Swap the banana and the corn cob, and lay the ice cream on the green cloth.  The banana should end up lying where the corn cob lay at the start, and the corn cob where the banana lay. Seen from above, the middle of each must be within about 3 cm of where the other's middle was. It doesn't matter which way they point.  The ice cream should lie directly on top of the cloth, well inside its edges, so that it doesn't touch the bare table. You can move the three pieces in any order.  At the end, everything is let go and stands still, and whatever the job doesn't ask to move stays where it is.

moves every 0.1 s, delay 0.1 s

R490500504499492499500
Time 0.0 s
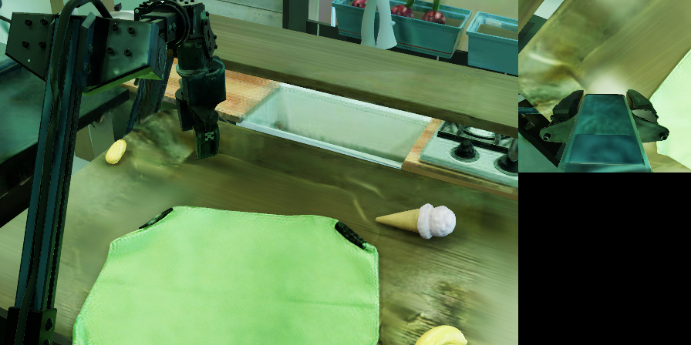C534 R483620440502599512461490592056

R478501508498484499500
R473501509498480499500
R470505509497478499500
R470507508496478499500
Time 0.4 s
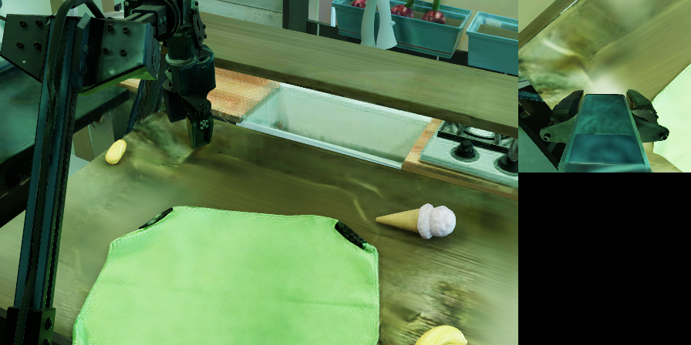C534 R478618443502599512446491584056

R473506508497478499500
R474507507497478499500
R474507506496478499500
R474508506496478499500
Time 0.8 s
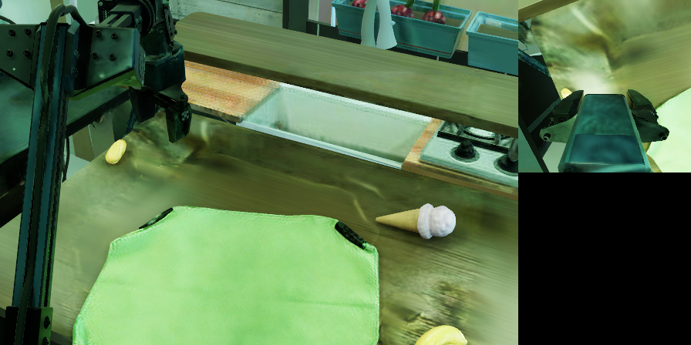C534 R471618445501599510427493568056

R474509507497478500500
R474509506497480500500
R477509505497482500500
R480509504497486500500
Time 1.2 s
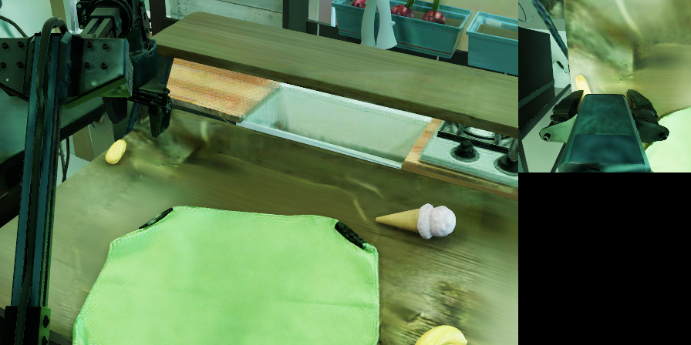C534 R462619448500600507410497544056

R483510503498489500500
R487511502498490500500
R489510501498491500500
R490509501499492500500
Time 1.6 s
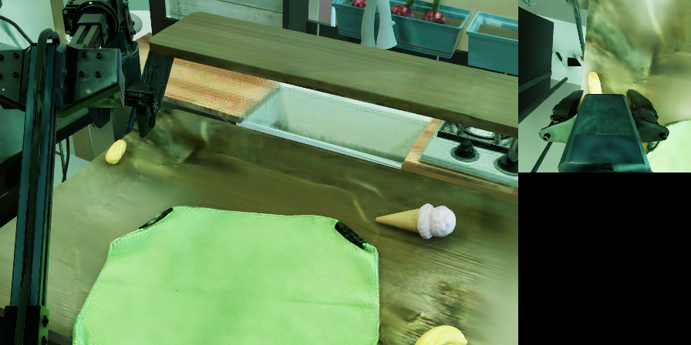C534 R457621450499600506405498531056

R490509501499493500500
R490508501499493500500
R490508501499493500500
R493506500499495500500
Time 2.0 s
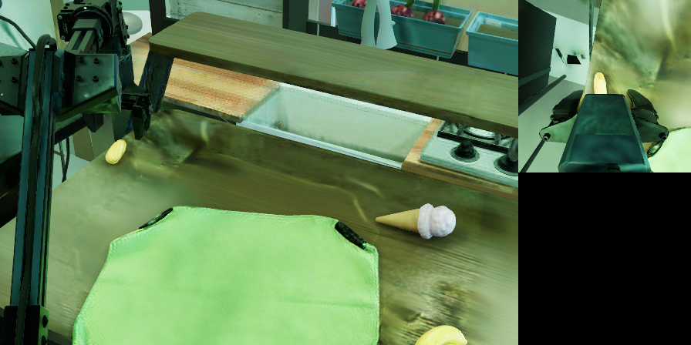C534 R455622451499600506403498525056

R495505499499497500500
R496504498
R497504499
R497504499
R497504498
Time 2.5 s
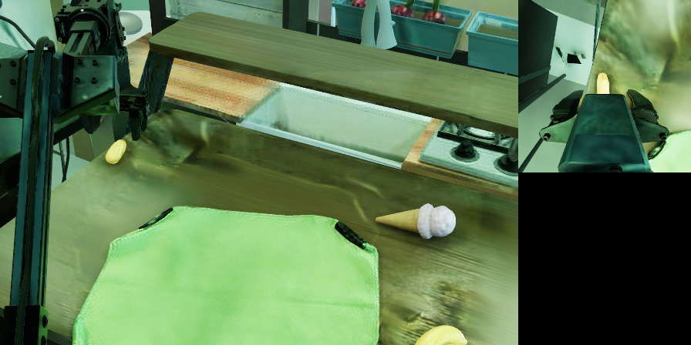C534 R454623451499600506403498523056

R497503499
hold
hold
hold
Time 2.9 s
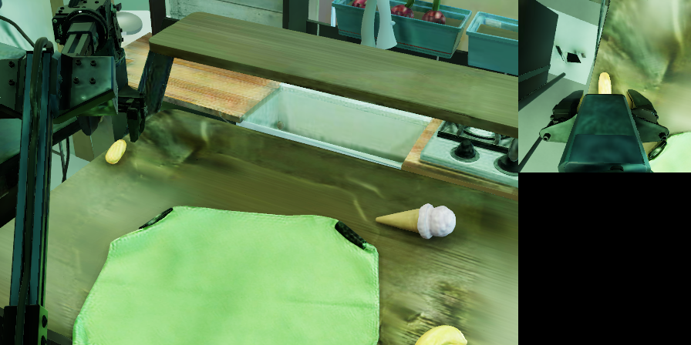C534 R454623451499600506402498521056

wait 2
R503504498
R505509497499500500500
R505514497
R504516500
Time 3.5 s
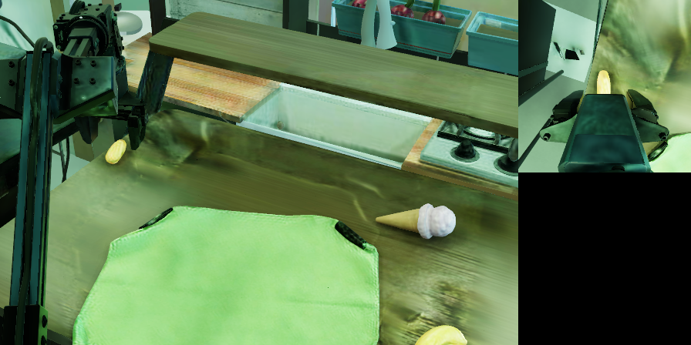C534 R454626450500600504402499520056

R503517499
R502515500
R502509500500501500460
R502506500500501500460
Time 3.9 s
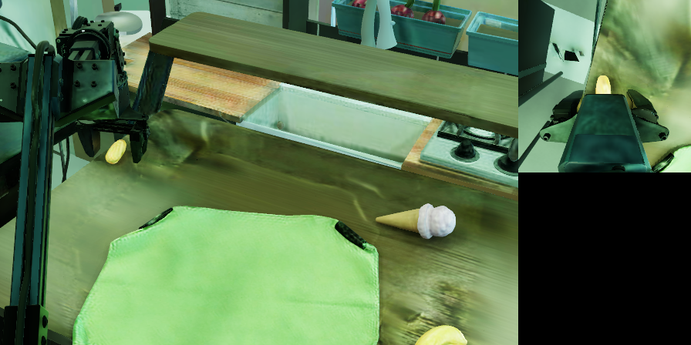C534 R454631450500600504402499520050

R502503500500500500460
R501503501500500500476
R502502501500501500483
R501502500500501500483
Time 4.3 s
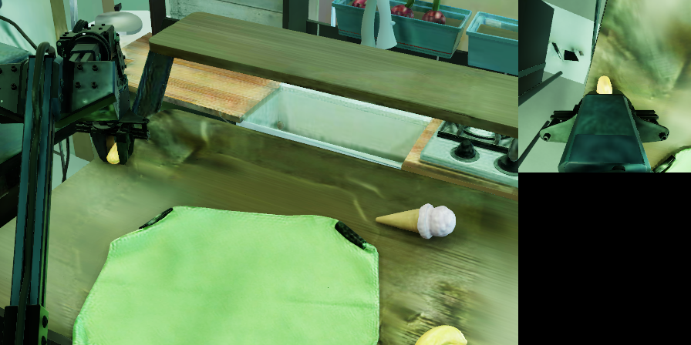C534 R454632450500600504402499520018

R501503499500501500483
R501502500
R501494502
R501488503
R501476502
R501465502
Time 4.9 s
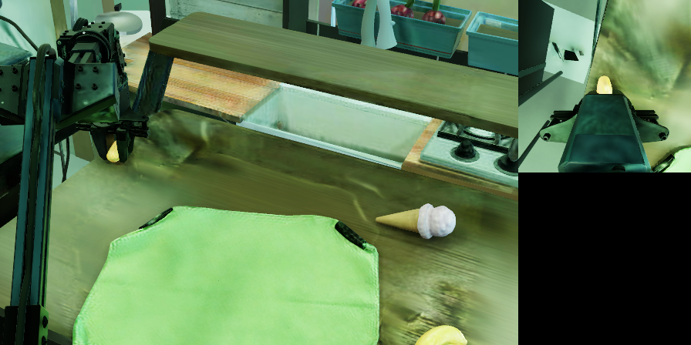C534 R454631450500600504402499520018

R501473502
R500486502
R500492501
R500492501
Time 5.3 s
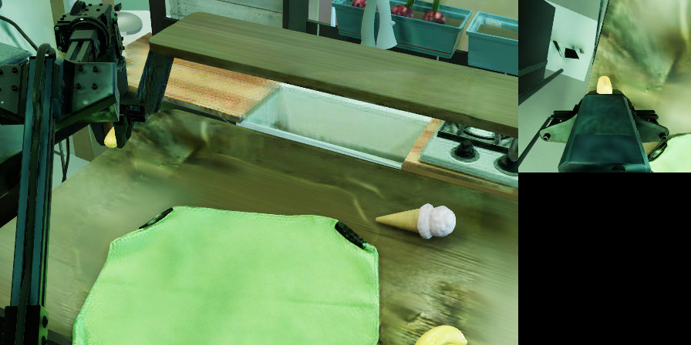C534 R454626450500600502402499520018

R500492501
R500492501
R500494500
R500495500
R500497500
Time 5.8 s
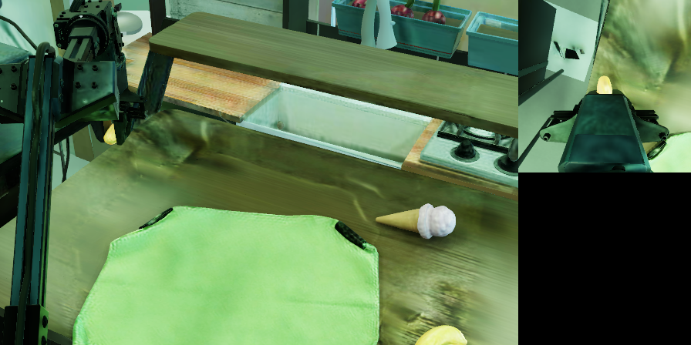C534 R454624450499600503402499520018

hold
hold
hold
R513499492500504500490
R525498483499508500490
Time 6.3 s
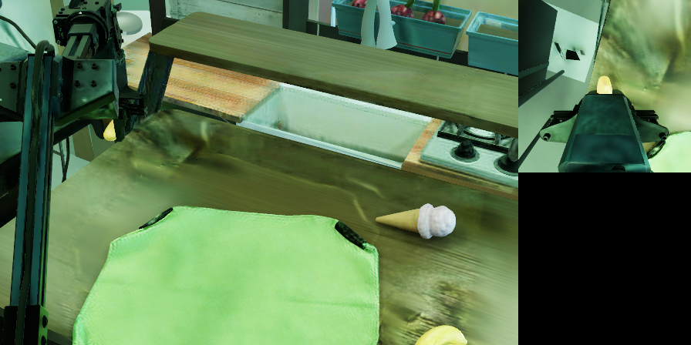C534 R454624450499600503402499520018

R523494487500507500490
R529493488502511500490
R533498484502514501490
R535500480500515501490
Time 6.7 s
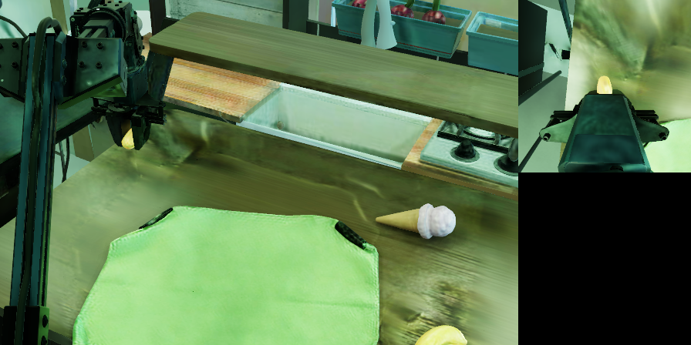C534 R462624444500600502404499529018

R533503483501514500490
R527507487501512500490
R521510489500510500490
R516510492501508500490
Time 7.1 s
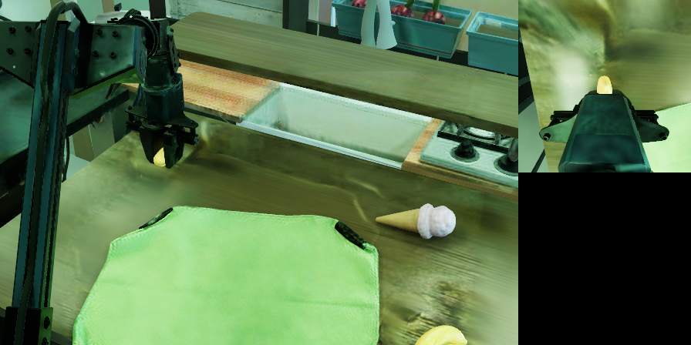C534 R472627438500600502410499543018

R512508494501507500490
R508507496500505500490
R505507499500503500490
R503508500
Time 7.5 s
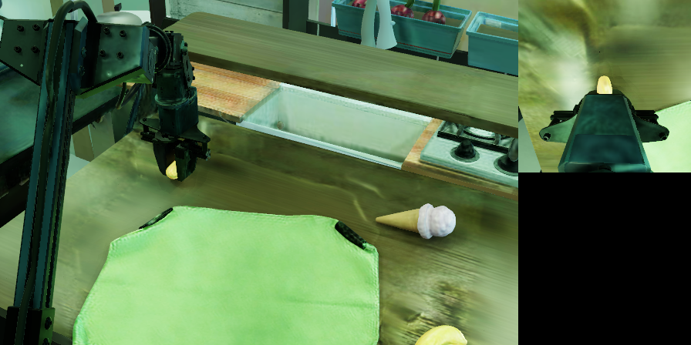C534 R476629437500600503413499549018

R502511499
R501511498500503501490
R501511498499503501490
R502509498
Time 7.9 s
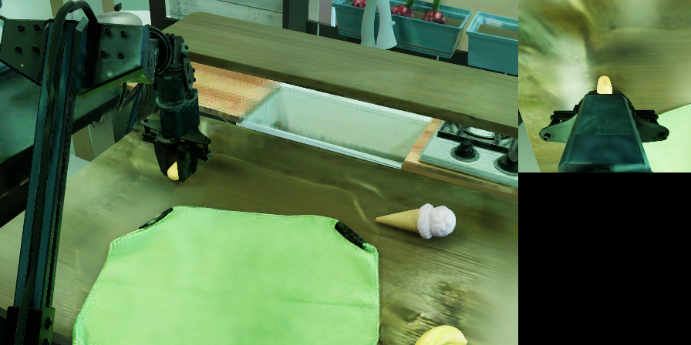C534 R476630437501600505413498549018

R502507499499502501517
R501506499500502500517
R501505499500501500514
R501504499
